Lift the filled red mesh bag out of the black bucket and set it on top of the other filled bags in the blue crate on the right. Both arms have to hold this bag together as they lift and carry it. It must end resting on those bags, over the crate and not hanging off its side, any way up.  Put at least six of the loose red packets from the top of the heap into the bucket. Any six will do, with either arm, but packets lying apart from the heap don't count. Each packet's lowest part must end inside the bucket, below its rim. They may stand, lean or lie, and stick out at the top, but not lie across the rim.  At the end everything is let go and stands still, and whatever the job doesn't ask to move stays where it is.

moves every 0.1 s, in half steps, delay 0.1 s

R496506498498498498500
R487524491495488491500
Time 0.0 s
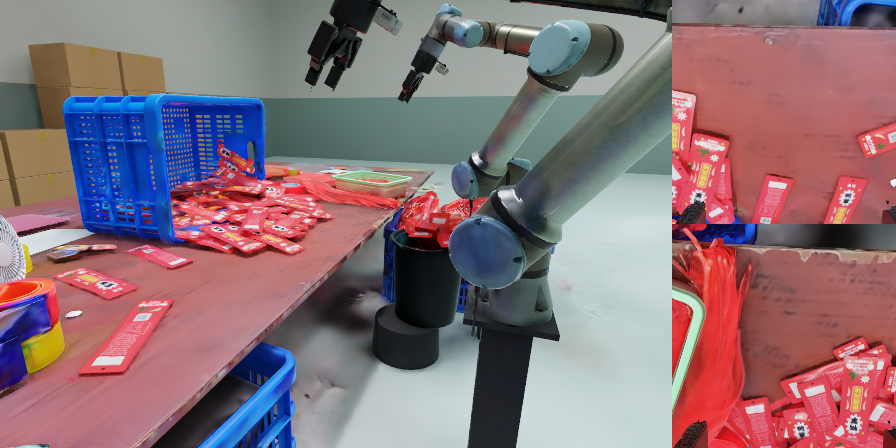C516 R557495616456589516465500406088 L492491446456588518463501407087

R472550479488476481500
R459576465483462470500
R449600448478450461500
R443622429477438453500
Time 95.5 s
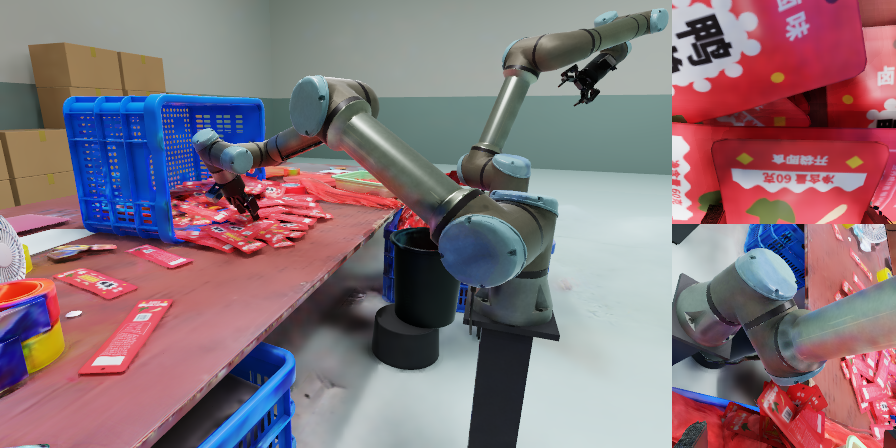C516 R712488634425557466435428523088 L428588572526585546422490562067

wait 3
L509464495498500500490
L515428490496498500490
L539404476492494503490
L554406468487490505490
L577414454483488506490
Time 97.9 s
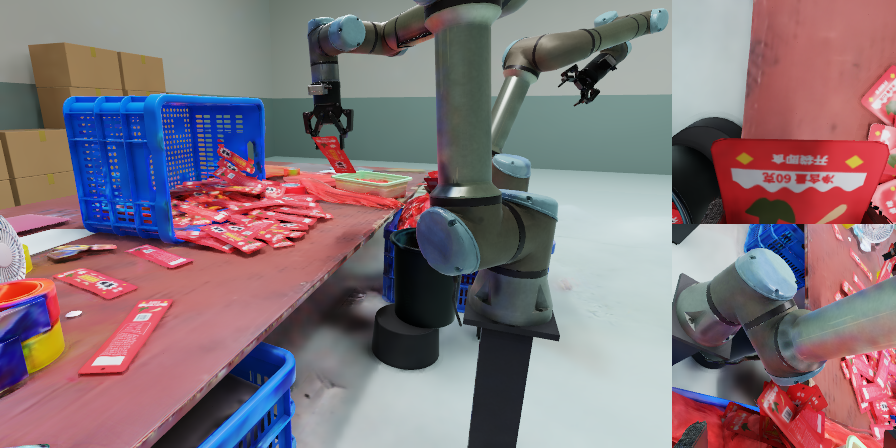C516 R712488634425557466435428523088 L501524526505600496404506527067

L591426443479486506490
L591424443481486506490
L591424443481484506490
L593424442481484504490
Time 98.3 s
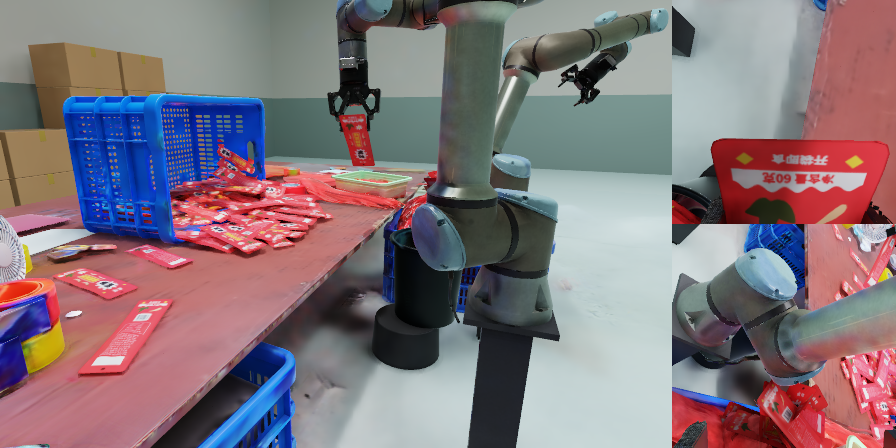C516 R712488634425557466435428523088 L518511516503598483402506517067

L593424444481486504490
L593424442481486506490
L591426443481486506490
L591426441479486506490
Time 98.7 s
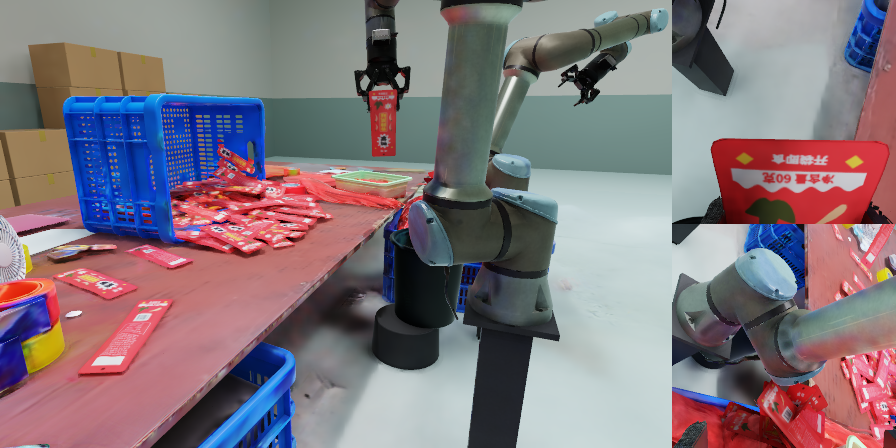C516 R712488634425557466435428523088 L535498505502595470400505507067

L593426442481486504490
L593426442481484506490
L593426442481484506490
L558452464488490503490
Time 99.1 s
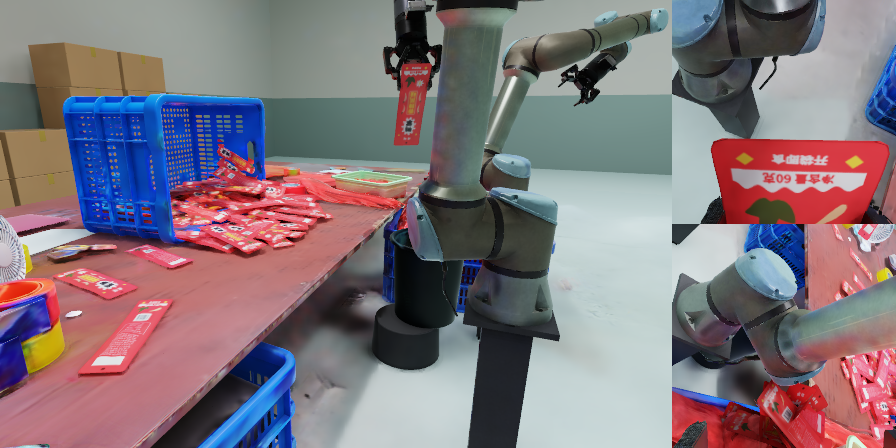C516 R712488634425557466435428523088 L551485495503591458400501497067

L524478484
hold
hold
hold
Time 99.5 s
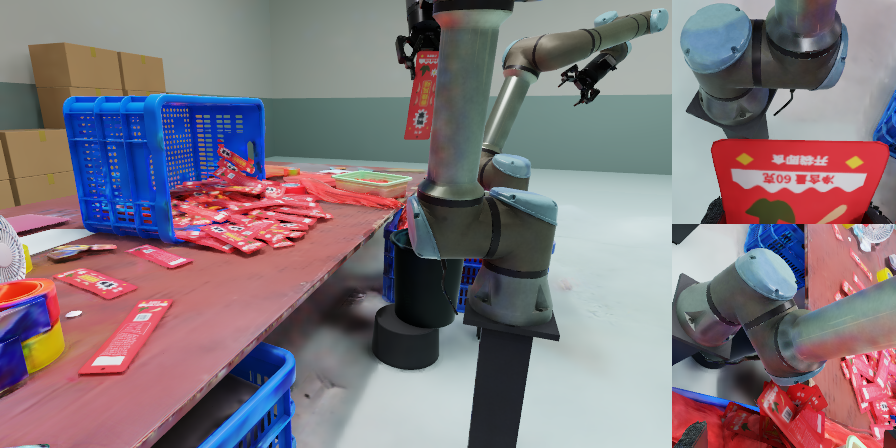C516 R712488634425557466435428523088 L554483493503590456400502496067

hold
L501504506
L505524531
L509556565
L515590600498498500490
L523622621498496502490
L530650636
